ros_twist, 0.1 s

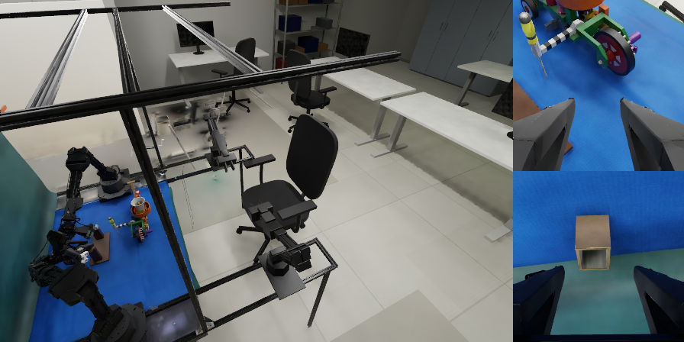R 234 -55 84, 49 -8 -87, 19 98 2, 49. L 54 136 236, -62 -63 -46, -71 71 -2, 31. Camera -346 1033 1182, -32 -70 -63, -91 42 0

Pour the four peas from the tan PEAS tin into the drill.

right_twist: {linear: {x: 0.010, y: -0.002, z: -0.032}, angular: {x: -0.02, y: 0.01, z: -0.01}}
right_gripper: {position: 0.050}
left_twist: {linear: {x: -0.002, y: -0.003, z: 0.001}, angular: {x: 0.00, y: 0.01, z: 0.03}}
left_gripper: {position: 0.032}
